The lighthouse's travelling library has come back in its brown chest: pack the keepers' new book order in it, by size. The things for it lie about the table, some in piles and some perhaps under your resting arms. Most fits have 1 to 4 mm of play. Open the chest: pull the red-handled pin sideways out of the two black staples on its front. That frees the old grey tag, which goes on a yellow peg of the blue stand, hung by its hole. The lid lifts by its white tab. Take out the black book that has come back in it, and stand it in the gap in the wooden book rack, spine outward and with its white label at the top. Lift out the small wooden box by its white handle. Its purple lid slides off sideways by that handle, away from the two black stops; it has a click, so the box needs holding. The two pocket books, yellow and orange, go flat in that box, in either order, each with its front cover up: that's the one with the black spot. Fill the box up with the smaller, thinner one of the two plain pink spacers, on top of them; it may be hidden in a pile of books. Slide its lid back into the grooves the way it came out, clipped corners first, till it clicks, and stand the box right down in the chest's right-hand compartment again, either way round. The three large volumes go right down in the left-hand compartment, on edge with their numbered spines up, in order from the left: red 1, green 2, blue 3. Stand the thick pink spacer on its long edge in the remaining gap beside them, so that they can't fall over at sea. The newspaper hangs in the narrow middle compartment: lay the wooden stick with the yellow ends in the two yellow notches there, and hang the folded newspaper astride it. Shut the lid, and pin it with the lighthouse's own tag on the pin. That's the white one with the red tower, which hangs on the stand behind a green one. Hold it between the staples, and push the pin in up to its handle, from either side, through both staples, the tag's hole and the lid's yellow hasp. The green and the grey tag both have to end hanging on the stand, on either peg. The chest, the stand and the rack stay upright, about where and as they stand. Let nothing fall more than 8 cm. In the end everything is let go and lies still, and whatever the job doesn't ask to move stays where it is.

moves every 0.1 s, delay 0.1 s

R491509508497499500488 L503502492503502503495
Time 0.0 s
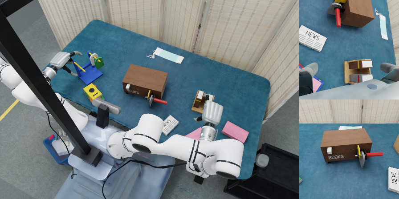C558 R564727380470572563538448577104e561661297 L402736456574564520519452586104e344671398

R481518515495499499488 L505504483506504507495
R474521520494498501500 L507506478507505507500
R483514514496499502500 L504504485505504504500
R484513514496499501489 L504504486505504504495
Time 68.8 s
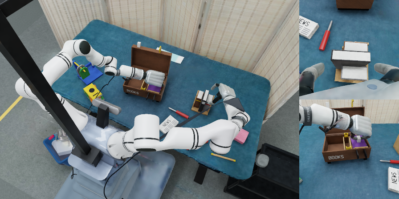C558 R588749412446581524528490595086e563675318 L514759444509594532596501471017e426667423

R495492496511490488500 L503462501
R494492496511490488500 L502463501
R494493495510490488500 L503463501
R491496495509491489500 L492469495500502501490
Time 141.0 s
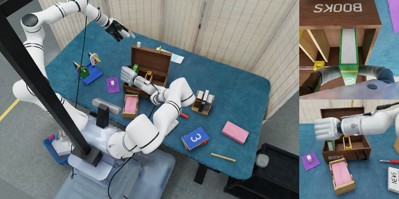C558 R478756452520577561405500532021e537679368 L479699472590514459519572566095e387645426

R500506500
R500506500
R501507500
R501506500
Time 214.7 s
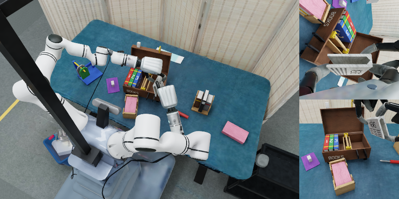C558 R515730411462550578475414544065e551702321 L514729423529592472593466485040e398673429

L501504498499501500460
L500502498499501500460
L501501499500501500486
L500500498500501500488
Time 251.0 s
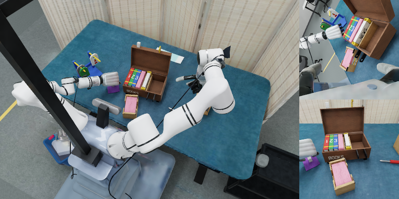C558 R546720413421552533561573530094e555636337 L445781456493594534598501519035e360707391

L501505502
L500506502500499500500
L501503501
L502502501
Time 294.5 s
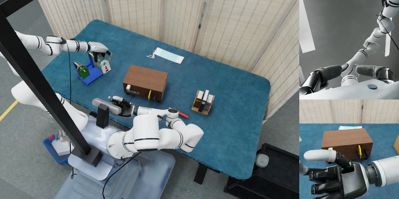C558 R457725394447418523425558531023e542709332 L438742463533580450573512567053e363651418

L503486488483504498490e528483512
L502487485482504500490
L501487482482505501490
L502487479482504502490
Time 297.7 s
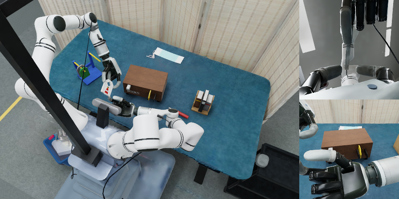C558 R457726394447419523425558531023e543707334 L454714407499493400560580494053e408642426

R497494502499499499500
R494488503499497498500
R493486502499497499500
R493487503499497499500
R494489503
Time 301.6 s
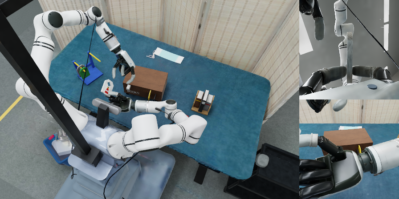C558 R453718396443421521425561525007e546702338 L471705406482520404586551495062e407635423

L511494489509505485494e480492498
L509495490510505484494
L509494490509505485495
L509495490509505485500
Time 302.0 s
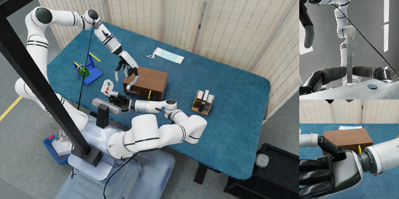C558 R453718396443421521425561525007e546703337 L475703401481537409595531492053e400632422

R514501496497502505499 L508496490509506485500
R528503491493505511499 L508496490508505486500
R523504494494504508499e495514478 L505496494505502492500
R522499491495504509499e495513477 L505496494505503491494
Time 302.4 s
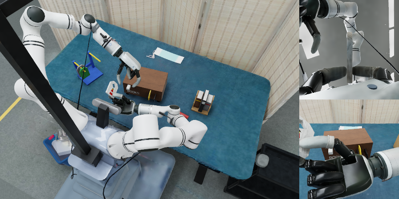C558 R460719394451418529420555524007e546705332 L478701397482550415598514488051e394632422

R529493488494505512499 L507497492508505487494
R521496491495504508499 L505497493504503492500
R520495490495504509499 L505496493505503491500
R527493487493505512499 L508496492509505487500
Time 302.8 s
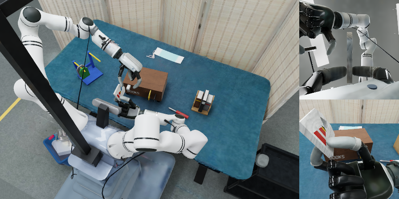C558 R469716389465414536415545526007e544709323 L480701394485561422598500482043e391634422

R519496490495504508499 L505497493504503492500
R518495491496504508499e493507479 L506497494504502492490
R522493490495504510499e491508476 L507498493506503490490
R521494489496504509499 L506496490505504491500
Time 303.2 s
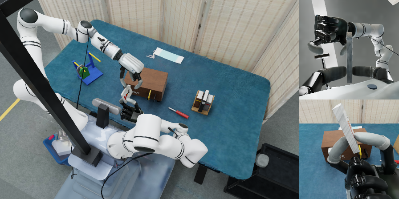C558 R478714385479413545410535527007e543710315 L482699391491569428596487476032e388636423

R516494493497503506499 L506496493504503493495
R514493495497503505499 L506496494503502494494
R512493495497502504499 L505497495502501495500
R509495495497502504499 L504498495501501497500
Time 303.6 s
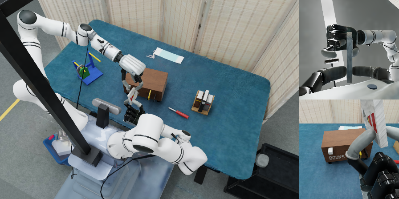C558 R483711382488414549409530529007e541711309 L485698388495573432594480471025e386639424

R508496496498501503499e494503490 L503499496501501498500
R507496497499501503499e494503491 L503499497502501497500e497507502
R507496497500502502499 L503498497502501497500e497507502
R506497497499502502499 L503499497502501497500
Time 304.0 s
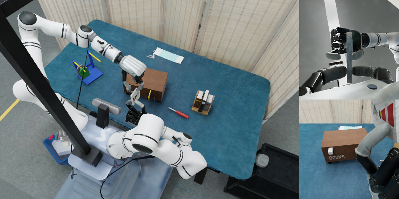C558 R486710380492414550409527530007e540711306 L486697387497575434592477470025e386641425

R506496498498501503499 L503499497
R504497499 L501500498
R502499499
hold
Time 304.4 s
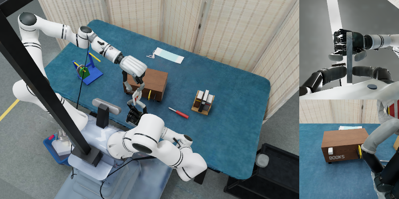C558 R487709380494415552408525531007e540711304 L486697386498575434592476469025e385643425

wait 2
L500505496500500499500
L500510493
L499510491500501499500
L499506495
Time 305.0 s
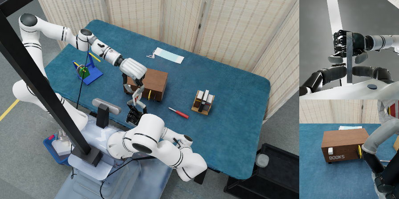C558 R487709380494415552408525531007e540711304 L486700384499576435591475468025e385645426

L499505496
L500506497
L499506495499500499500
L499505496
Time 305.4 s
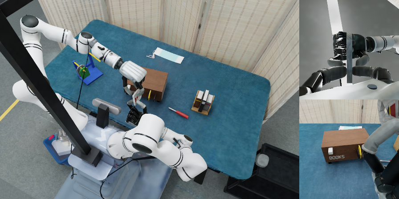C558 R487709380494415552408525531007e540711304 L486702382499576435591474468025e385647426

L499505496
L500505496
L500504497500500500479
L500502499500500500479
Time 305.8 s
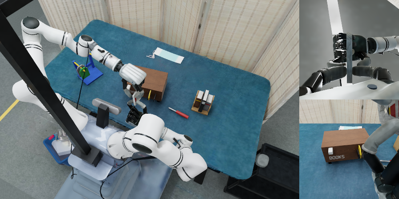C558 R487709380494415552408525531007e540711304 L486703381499575434591473468007e384649427

hold
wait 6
R500500500501500500522
R500500500501500500522
R500500500500500500511
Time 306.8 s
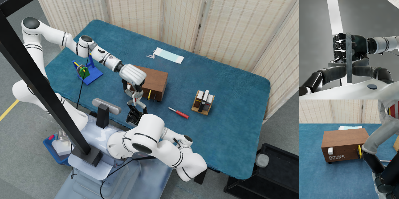C558 R487709380495415552408525531011e540711304 L486704381499576434591473468007e384649427

hold
hold
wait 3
R501511494
R502521488
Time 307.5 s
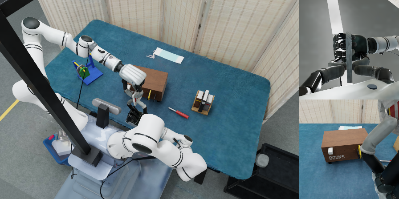C558 R488710379495414551408525532016e540712305 L486704381499576434591473468007e384649427

R503525486501499496500
R506523488503499493500
R510516497505499487505
R513509504506499483505
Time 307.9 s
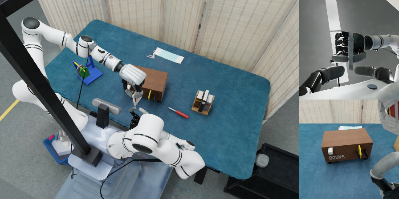C558 R490720375485414548411533532016e540711308 L486704381499576434591473468007e384649427

R516507507507499481506
R515508506507499481506
R515509506507499482506 L498513506507501499500
R515510506507499483505 L495527511513501499500
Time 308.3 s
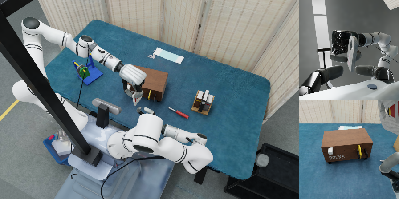C558 R497723377462416539422552536020e547706311 L486705382500578438590473466007e384650427

R511507504504499488500 L495524509510500500500
R511508504504500488500 L495524508510500501500
R513510504506500485500 L495530511514501500500
R511507504504500488500 L496524508511500500500
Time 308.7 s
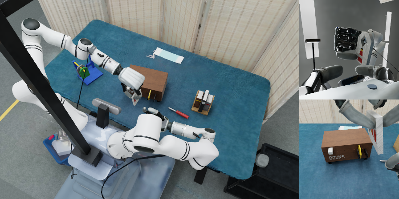C558 R502726379446423534434564540021e551701313 L484717387500589453590480461007e383652427

R511507504504499488505 L496524507510500500500
R512510504506499486505e505492502 L495529510514501500500
R511508505504500488500e503495501 L495524508510500500500
R512508504504500488500 L496524508510500500500
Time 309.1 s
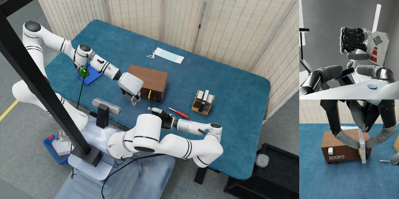C558 R506730381433432529445572543022e554697314 L482726391500595468590486458007e383656427

R514510504506499486500 L495530511514500500500
R511509504505500488500 L495524507511500500500
R511508505504500488505 L495523507510501500500
R513510504505499485505 L496529511514501500500
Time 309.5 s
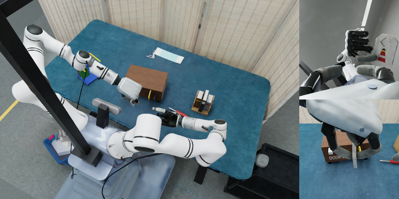C558 R511733382422442524458577548023e556694313 L481736395501599485589493456007e382661428

R512509504504500488500 L496525508510500500500
R511508504505500488500 L496524506510500500500
R513511504506499485500 L495529510514500500500
R512508503504500488500 L495523507510500500500
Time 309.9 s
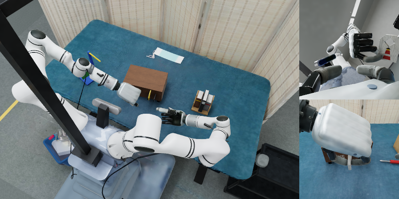C558 R517737384412458521474580554024e558690312 L479748399501600505589501455007e381668427

R512508503504500489505 L496524507510500500500
R514511504506500486505 L496530511514501499500
R512509504505500488500 L496525508510500500500
R512509503504500488500 L496524508510500500500e501519496
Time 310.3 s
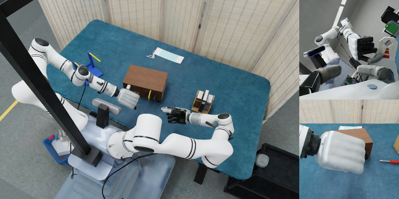C558 R521741386406472518487580559026e559686310 L477758403502598520589507455007e381678425

R514511504505500485500 L496529511514501499500
R512509503504500488500 L495524509511500500500
R511509503505499488505 L495525508510499500500
R514511504506499485505 L496529512515501499500
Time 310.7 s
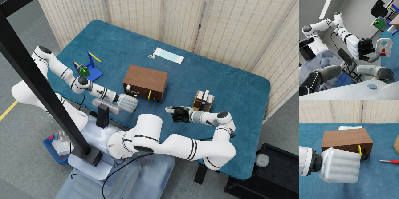C558 R526745387402488516501577564027e560683307 L476767407503593537589514456007e380687422

R512508504504500488500 L495526508511500500500
R513509503505500487500 L498511502504499500500e502508496
R516513504506500484500e497500487 Le504499502
R519516505507500481500e497500487
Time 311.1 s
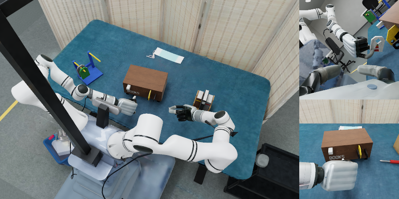C558 R532749389402507516517570569028e560681303 L475774409503589545589518458007e379693419

R518515506508500481500
R518515506508500481505
R518516504507500481505
R518516504507499481505
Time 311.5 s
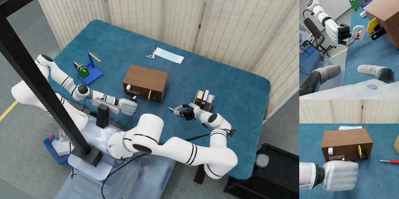C558 R540755392407532519534555576029e559681299 L475774409503589545589518458007e380693419

R518517504507499481505
R518518505507500481505
R517518504507499481500
R517520503507497480505
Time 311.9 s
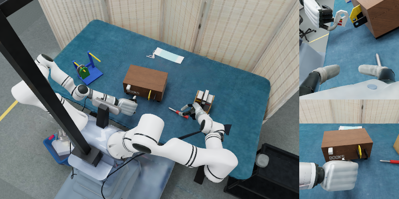C558 R548762394419554523547537580032e556684296 L475774409503589546589518458007e380693419

R517522504507498481505
R518522505507500483506
R517521504506501485505
R514518503505501488500
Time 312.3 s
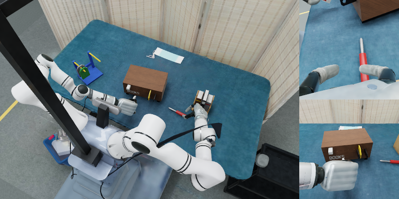C558 R555771395434570527553517583035e548696292 L475774409503589546589518458007e380693419

R510514502504500492505
R508512501503500494505
R507511501503500494500
R505509501502500495500
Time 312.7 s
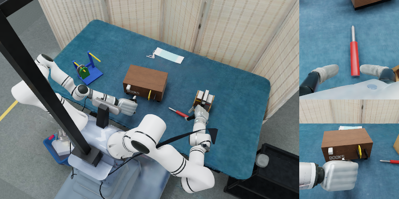C558 R559776396442576531554507584036e542704292 L475774409503589546589518458007e380693419

R505507501502500496500
R505506501501500497500
R504506500501500497500
R504506500501500496500
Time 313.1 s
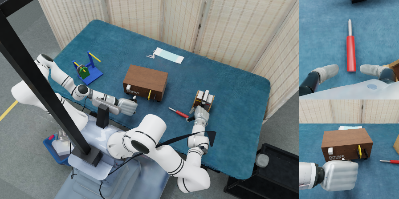C558 R561779397446578532554503584036e539707292 L475774409503589546589518458007e380693419

R503505501502500497500
R502503500
hold
hold
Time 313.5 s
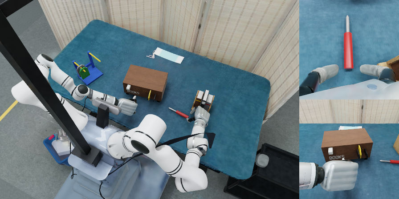C558 R562780397448578534554500584036e537708293 L475774409503589546589518458007e380693419

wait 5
R497504502
R494507504
R493507505
R494506505
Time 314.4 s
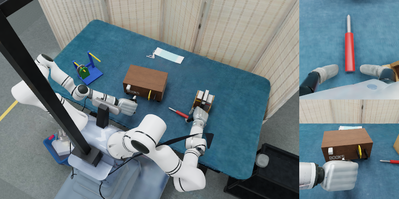C558 R559782398448579533554500584036e536710293 L475774409503589546589518458007e380693419

R495505504
R496505504
R498503504
R498501503
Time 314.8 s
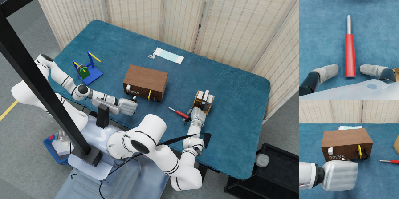C558 R558785399448579533554500584036e534712295 L475774409503589546589518458007e380693419

R499501503500500500482
R500502502500500500482
R501502501500500500488
R500502501
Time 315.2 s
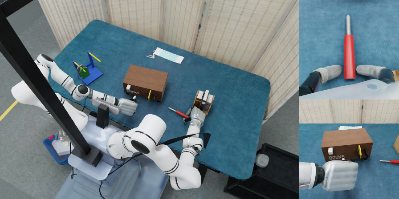C558 R558785399448579533554500584023e533713295 L475774409503589546589518458007e380693419

R499501501500500500481
R499500501500500500482
R500499501500500500489
R501499501500500500489
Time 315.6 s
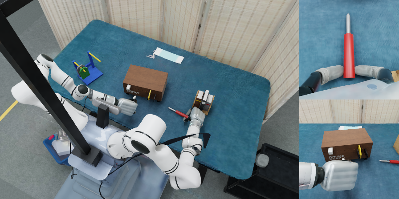C558 R557786399448579533554500584016e533712295 L475774409503589546589518458007e379694418

R501499501500500500489
R493487496500499501490 L507486497505504495500
R485475491499499503490 L513473494510508490500
R477476500499494503490 L522482487508506491500
R473484511499490503490 L529498483505503495500
R471488516499489503490 L531504481503503496500
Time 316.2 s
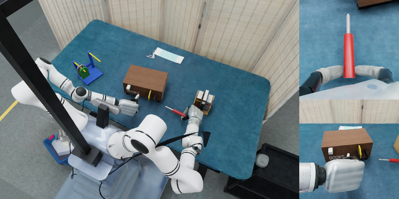C558 R549777400443577528547503588016e536709292 L483768405517582555587514453007e379697416

R481492510499493502490 L519503488502502497500
R490490509499494501490e521486511 L515506492500500500500e521505502
R493488511499493500490e526481514 L516508493498498502500e528502505
R494487512500491498490 L516508491498499502500
